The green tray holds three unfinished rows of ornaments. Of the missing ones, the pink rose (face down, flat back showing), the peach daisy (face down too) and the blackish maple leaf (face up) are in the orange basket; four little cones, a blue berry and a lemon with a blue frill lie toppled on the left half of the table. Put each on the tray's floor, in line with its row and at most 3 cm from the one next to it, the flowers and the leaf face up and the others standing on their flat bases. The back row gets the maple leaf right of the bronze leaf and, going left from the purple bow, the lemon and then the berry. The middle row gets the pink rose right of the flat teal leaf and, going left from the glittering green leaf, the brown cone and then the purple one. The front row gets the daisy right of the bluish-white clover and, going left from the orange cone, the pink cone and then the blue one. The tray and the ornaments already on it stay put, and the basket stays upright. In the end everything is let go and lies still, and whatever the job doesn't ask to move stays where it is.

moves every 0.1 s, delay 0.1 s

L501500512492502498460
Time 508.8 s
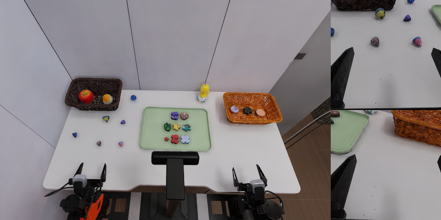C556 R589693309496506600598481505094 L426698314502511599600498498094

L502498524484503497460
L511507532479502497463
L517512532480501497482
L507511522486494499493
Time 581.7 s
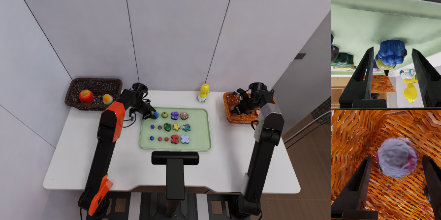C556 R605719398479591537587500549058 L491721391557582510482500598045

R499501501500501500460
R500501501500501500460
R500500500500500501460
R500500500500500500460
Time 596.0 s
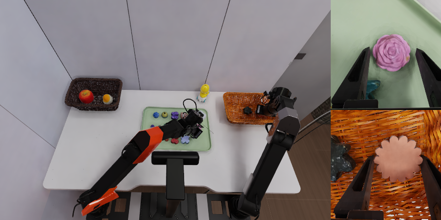C556 R642719393509591541597501477052 L549721370551574544565501424055

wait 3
R500493500 L499495499
R500485500 L498489498
R492475500502502507490 L499480500499500494500
R484469500504504514490 L500472502499501488500
R478468497503505517490 L499467505499500484500
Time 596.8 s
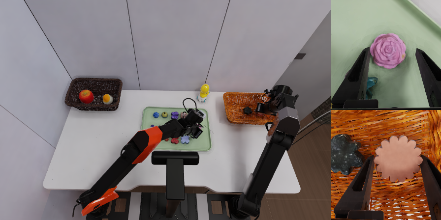C556 R639714393503591541596508475052 L549718369554573542564497423055

R474469495503506518490 L498465508499499482500
R469470494502505518490 L500464508498500480515
R466469493501504518490 L501463507498500480515
R462465493502504518490 L500464508499500480508
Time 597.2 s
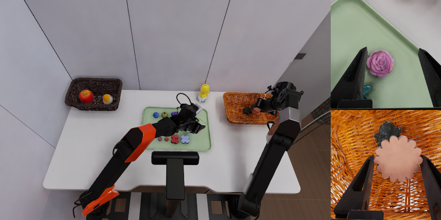C556 R627704391481589543588534467052 L551705371571558539560477423065

R459466492502504518490 L501464507499500480500
R457466491501503518490 L501466507499499480500
R456466490500503518490 L502467507499500480500
R457467490499503518490 L502469506499500480500
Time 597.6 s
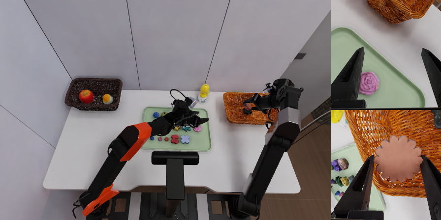C556 R610693389461580545573557462052 L553692373585536537551459424069

R456467490499502519490 L502470508500500480500
R461470491500502517490 L502475506500500482500
R467473492500501514490 L501480506500499485500
R473476493500501511490 L501488505500500488500
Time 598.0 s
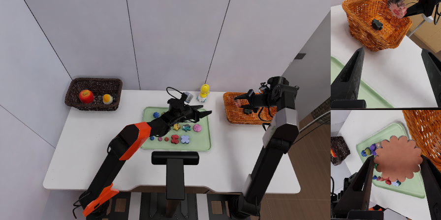C556 R593683386442569544554572457052 L555679374592512537537446424069

R473476494500501512490 L501488505500500487500
R470476493500501514490 L501487506499500486500
R474479494500501511490 L501490505500500488500
R474477493499500512490 L501490506500500487500
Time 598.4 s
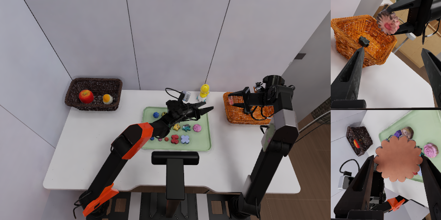C556 R582675385431558544538580453052 L556673375593494536526439425069

R474476493499500514490 L501488506500500485500
R479481495500500511490 L501492505500500488500
R483483495500500510490 L501495505500500490500
R485484495499500510490 L501494504500500490500
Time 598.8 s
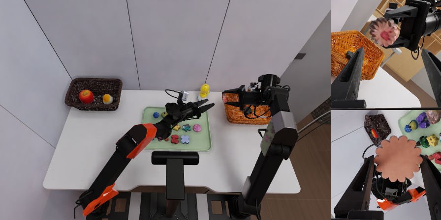C556 R572668383422547542523583450052 L557668376591477535513436425069

R487486495499499508490 L501494504500500490500
R489487496500499507490 L501497504500500492500
R493490497501500505490 L501500503500500495500
R495492497500499505490 L501499502500500495500
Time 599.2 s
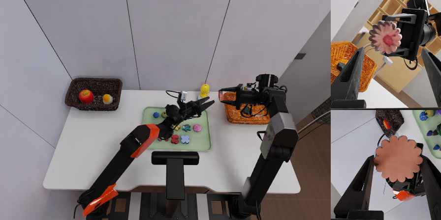C556 R567665382417539541513584447052 L557665378587466535505434425069

R494491497499499506490 L501497501500500494500
R494492498499499506490 L501497501500500494500
R494493497499498506490 L501498501500500494500
R495492497499498506490 L501498502500500493500
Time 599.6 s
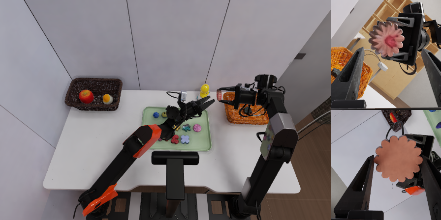C556 R565663382414533538507583445052 L557664378584459535500434425069

R496493498499499505490 L501499501499501494500
R498495498
R500496498
R500495498
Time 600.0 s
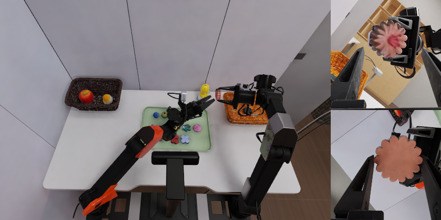C556 R563662382412529537503582442052 L558664378582455535495434425069

R500496498
R500496498
R500497499
hold
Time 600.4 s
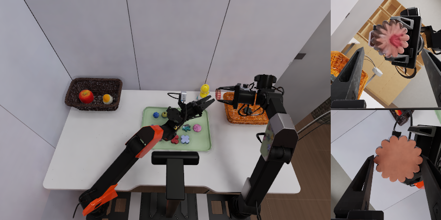C556 R563661381411528537503582443052 L558663378582454535495434425069

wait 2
L504497503
L508496506500499501500
L507498505
L508501503
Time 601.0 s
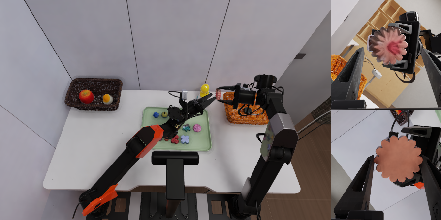C556 R563661381411528537503582443052 L559661379581453535494434425069

L508501503
L508500503
L507500503
L505501503
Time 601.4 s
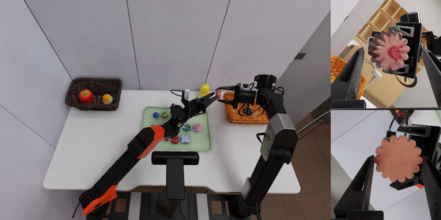C556 R563661381411528537503582443052 L562660380581454535495434425069

L505501503
L506501503
L505502502500500501460
L503503501500500501460
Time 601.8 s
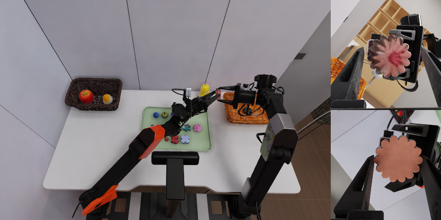C556 R563661381411528537503582443052 L563659382581454535495434425062

L502504500500500500460
L501503499501501500460
L502503499500501501460
L502504499500500501460
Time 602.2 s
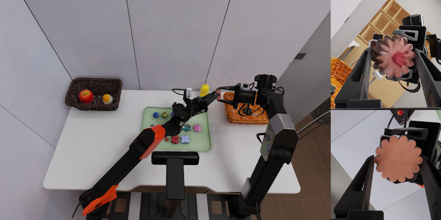C556 R563660381411528537503583444052 L563659382581454536495434425051

L501503499
L501502499
L501502499
L501502499
L501502499
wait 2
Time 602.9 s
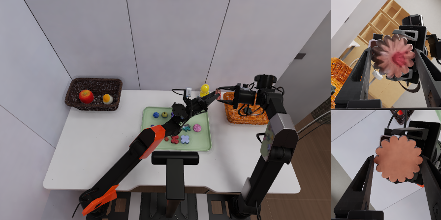C556 R563661381411528537503583444052 L563659382581454536495434425051

L501500499500500501514
L501500499500501500510
L501500500500501500507
L497498504
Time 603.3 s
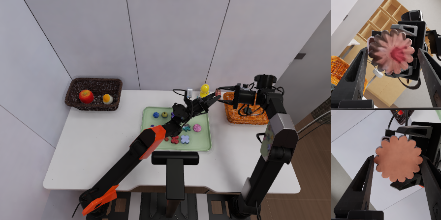C556 R563661381411528537503582443052 L564660381582454534495435424060

L496497504
L497496503
L500499502
L503500500
L504501499
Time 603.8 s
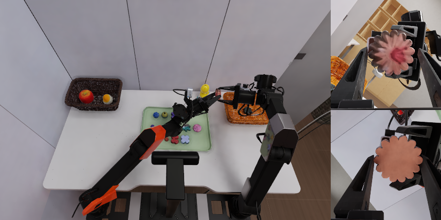C556 R563661381411528537503582443052 L564659381582454534495435424060

L503503500
L502503499499500500460
L502501499499500500460
L502500498500500500460
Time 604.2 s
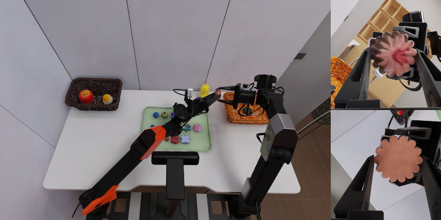C556 R563661381411528537503582443052 L565660381582454535495435425051

L502500498500500500460
L502501498500500500460
L502501499
hold
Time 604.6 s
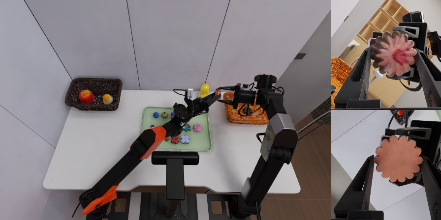C556 R563661381411528537502582443052 L565660381581454535495434425051

hold
hold
hold
R500500500500500500518
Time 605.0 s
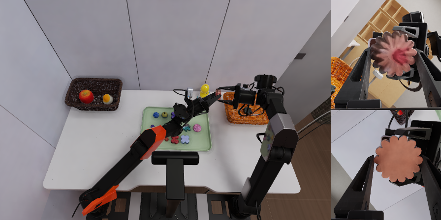C556 R563661381411528537502582443052 L565660381581454535495434425051

R500499500500500500518
R505498498500500500514 L499501498
R509497496 L495499501
R516495494 L492502501
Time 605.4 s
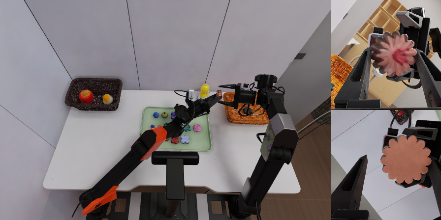C556 R564660381411528536503583444068 L566661380582454535495434425051

R521494493 L489502500
R523498496501503496500 L489506498500500507490
R522505499502504492500 L488506496500500514490
R522511501502503488500 L485501495501499517490
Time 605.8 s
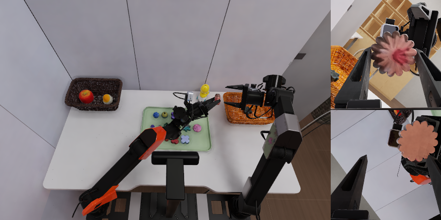C556 R571659378413531539506584447068 L565667378586462535500432426051

R522515502502503487500 L484499493501499517490
R523518505502503486492 L486502491501500518490
R523521505502502485492 L487506491501501519490
R523522506501501484500 L487509491501501518490
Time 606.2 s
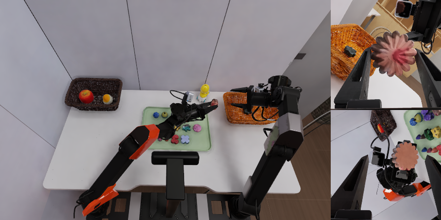C556 R580664379422545543522584451063 L562672374593486534517436425051

R523524506501501484500 L487509492501501518490
R524525507501500484500 L487512491501501519490
R524525507501500484500 L488514489501501518490
R524526508500500484500 L488516489501501518490
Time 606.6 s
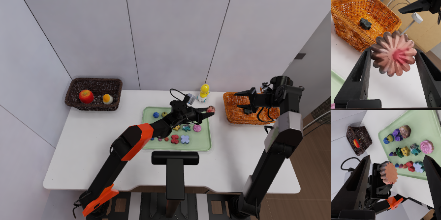C556 R589673381436562545543578454061 L558680370594513531533444424051

R524526508500499483500 L490519488501501519490
R524526509499498483500 L490520487501501519490
R524526509499498483500 L491520487501502518490
R523527509499498483500 L491521487502502518490
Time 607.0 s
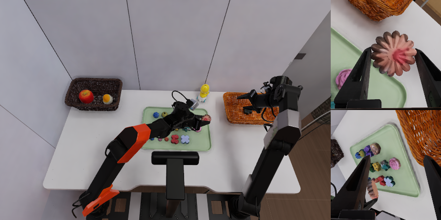C556 R598683385452576545563565457061 L554691364587539529546456423051

R523527508499498483500 L491524488502501518490
R522526508498498484500 L491525488502501518490
R521526508497497484500 L492526489502501518490
R520526509498497483500 L492526490503501518490
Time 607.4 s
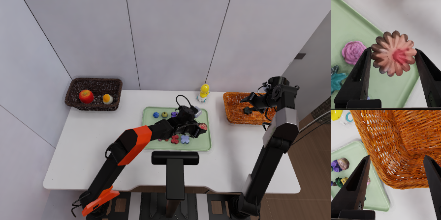C556 R608693388472586542578546459061 L551702359574560529554472420051

R520525510498497483500 L493528490502502519490
R517523507497496485500 L494526491502502517490
R514520507497497487500 L496522494502501514490
R510515505497498491500 L497516496501500510490
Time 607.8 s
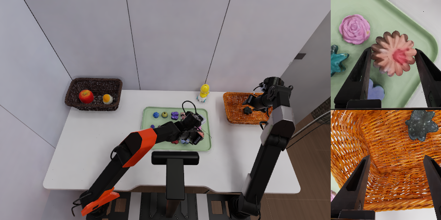C556 R617701391491591540589525462061 L548712354558576530557489418051

R507513504498498492500 L498512498502500507490
R508511503498498492500 L497510499502501507490
R506510502498498493500 L497509499501501506490
R505508502498499494500 L499507500501500504490
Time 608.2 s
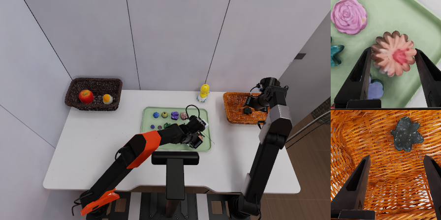C556 R620705393501593538593513464061 L547718352549582531557497418051

R503506501499499497500 L499504501
R502506501499499496500 L499502502
R504506501498499495500 L499502503
R504506502498498494500 L499503503
